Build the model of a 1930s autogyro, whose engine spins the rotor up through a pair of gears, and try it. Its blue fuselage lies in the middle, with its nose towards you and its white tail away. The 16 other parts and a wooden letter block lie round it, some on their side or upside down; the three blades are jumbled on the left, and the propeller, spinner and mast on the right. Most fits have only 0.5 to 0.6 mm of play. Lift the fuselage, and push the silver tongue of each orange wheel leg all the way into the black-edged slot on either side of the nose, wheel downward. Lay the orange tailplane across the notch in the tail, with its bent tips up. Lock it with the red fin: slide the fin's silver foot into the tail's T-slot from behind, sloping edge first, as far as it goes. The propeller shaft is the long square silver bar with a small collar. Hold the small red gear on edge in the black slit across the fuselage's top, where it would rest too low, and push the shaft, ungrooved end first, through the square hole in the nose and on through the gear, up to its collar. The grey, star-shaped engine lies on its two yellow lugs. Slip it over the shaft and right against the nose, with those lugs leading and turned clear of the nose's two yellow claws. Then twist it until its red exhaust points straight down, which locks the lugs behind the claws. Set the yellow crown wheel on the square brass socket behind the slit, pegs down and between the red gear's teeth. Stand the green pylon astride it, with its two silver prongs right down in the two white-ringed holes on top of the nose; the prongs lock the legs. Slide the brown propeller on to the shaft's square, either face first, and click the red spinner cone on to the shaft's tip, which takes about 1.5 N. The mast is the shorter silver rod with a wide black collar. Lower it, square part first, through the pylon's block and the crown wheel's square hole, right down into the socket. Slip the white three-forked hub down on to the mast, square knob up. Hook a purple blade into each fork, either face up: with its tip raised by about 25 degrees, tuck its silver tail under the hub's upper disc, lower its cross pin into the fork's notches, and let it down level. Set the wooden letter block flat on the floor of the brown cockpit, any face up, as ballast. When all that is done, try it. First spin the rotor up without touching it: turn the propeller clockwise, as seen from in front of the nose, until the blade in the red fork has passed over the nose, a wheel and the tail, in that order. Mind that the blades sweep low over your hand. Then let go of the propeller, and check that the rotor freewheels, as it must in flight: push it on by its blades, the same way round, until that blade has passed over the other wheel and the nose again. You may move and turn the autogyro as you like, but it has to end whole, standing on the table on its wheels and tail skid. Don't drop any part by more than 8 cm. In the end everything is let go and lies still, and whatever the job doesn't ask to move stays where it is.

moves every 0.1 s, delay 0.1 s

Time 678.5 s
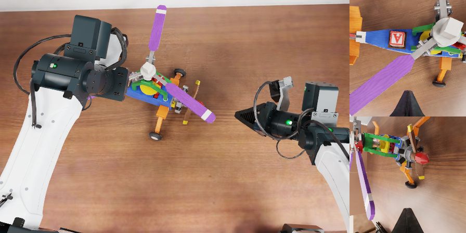C569 R538685322422550538554584501000 L465670336508590542598501480000

L492512513500497500500
L493515511499497500500
L493519509497497501500
L492521508496497501500
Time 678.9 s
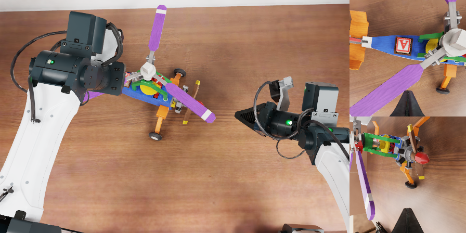C569 R538685322422550538554584501000 L464669339507589545598501482000

L492522507496497501500
L492522506497497501500
L494521503496498501500
L494521500495498501500
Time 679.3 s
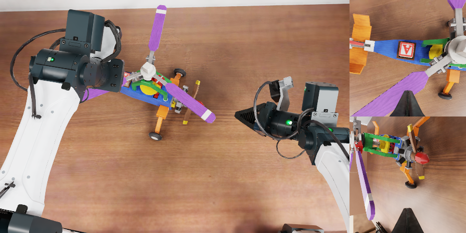C569 R538685322422550538554584501000 L463670341507588546599501484000

L495521500495498501500
L495521500495498501500
L495521500495498501500
L495521499495498501500
L496517499495498501500
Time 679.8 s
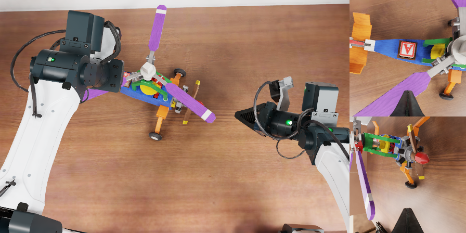C569 R538685322422550538554584501000 L462673341506590544599501484000

L498509500
L499503500
hold
hold
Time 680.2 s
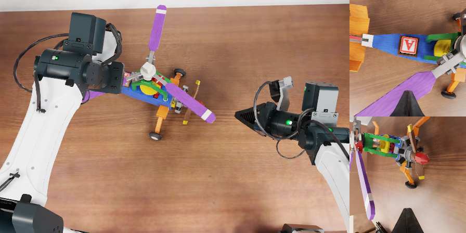C569 R538685322422550538554584501000 L462675341506591542599501485000

hold
L497489511
L495479522500498500500
L495491528502498500500
L497508525504498499500
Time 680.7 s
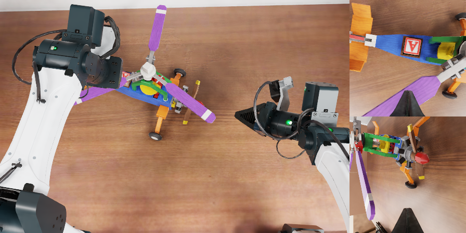C569 R538685322422550538554584501000 L460675344505592539599501487000

L498521514503499500500
L499529504
L500529495
L501524491
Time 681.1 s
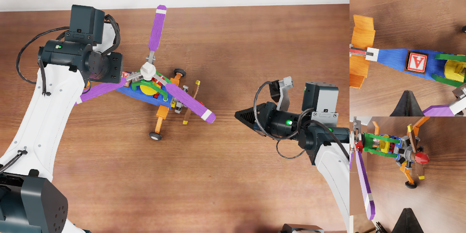C569 R538685322422550538554584501000 L460681349504590543599501488000

L503512482500502500500
L506499474501503500500
L512488470504505499500
L518483470505507499500
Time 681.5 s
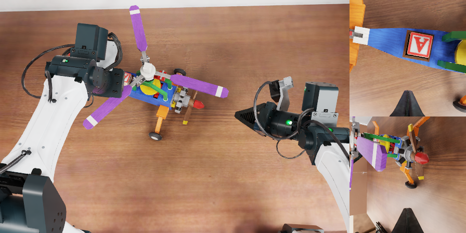C569 R538685322422550538554584501000 L459690342504592538599501488000

L522486473504508499500
L522490476503508499500
L519492481503507500500
L518492484503507500500
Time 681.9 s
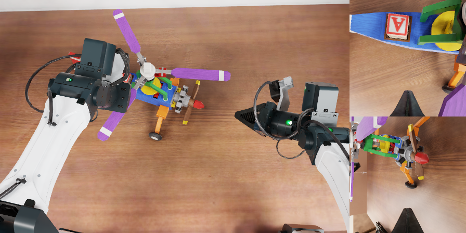C569 R538685322422550538554584501000 L466688333507592539598501480000

L517490488503507499500
L517490489503506499500
L514481491503505499500
L512472491503505499500
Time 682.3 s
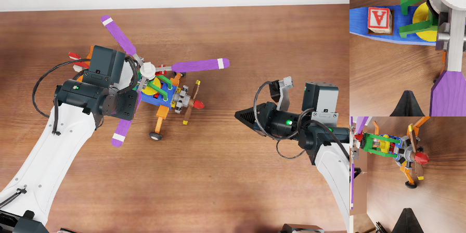C569 R538685322422550538554584501000 L469688330509592539597501475000

L508460495503503499500
L508447503506503498500
L508454506508502498500
L507470505507502498500
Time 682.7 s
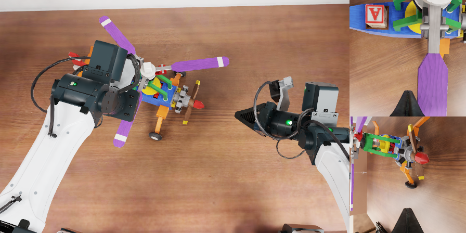C569 R538685322422550538554584501000 L471679329510592538596501473000

L506482501504502499500
L505483501504502499500
L505483502505502499500
L506483502505502499500
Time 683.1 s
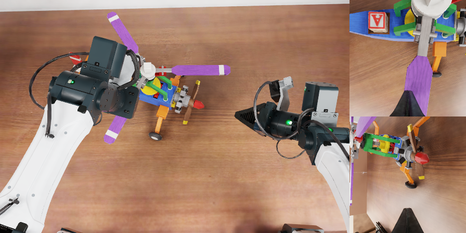C569 R538685322422550538554584501000 L471678328510592538596501473000

L504486501504501499500
L502489500503501499500
L500494500
L500498500
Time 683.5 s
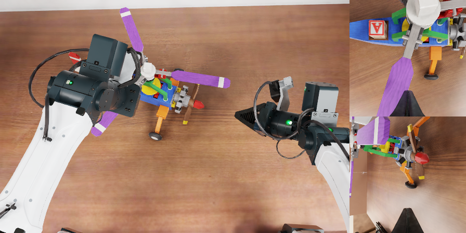C569 R538685322422550538554584501000 L472674329511590541596501472000

hold
hold
hold
hold
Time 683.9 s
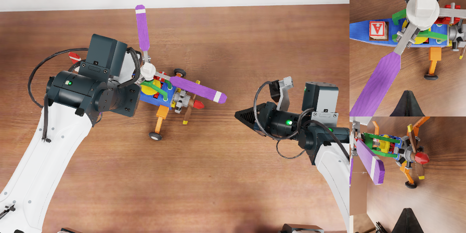C569 R538685322422550538554584501000 L472674329511590541596501472000

hold
hold
hold
hold
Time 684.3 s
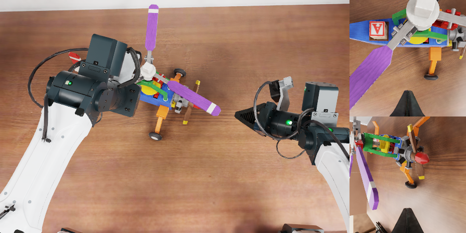C569 R538685322422550538554584501000 L472674329511590541596501472000

hold
hold
hold
hold
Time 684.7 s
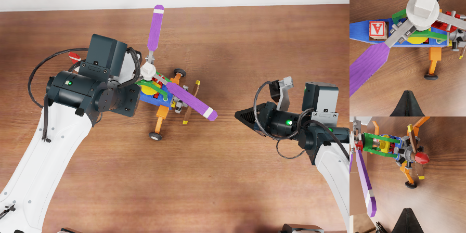C569 R538685322422550538554584501000 L472674329511590541596501472000

hold
L492490509500497500500
L484480519500494500500
L480486528501492500500
L479502528500492500500
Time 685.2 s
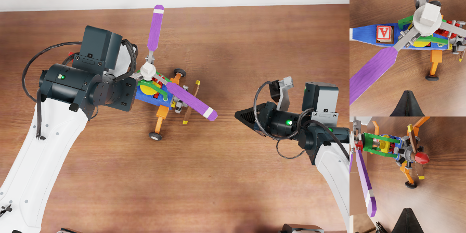C569 R538685322422550538554584501000 L469667333510589544597501476000

L482514522497493501500
L486513519498495501500
L490511517499496500500
L491511514500497500500
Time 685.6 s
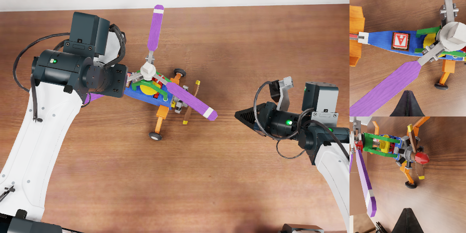C569 R538685322422550538554584501000 L464670338507590542598501482000

L493512512
L494513510499497500500
L494516509498497500500
L493519508497497500500
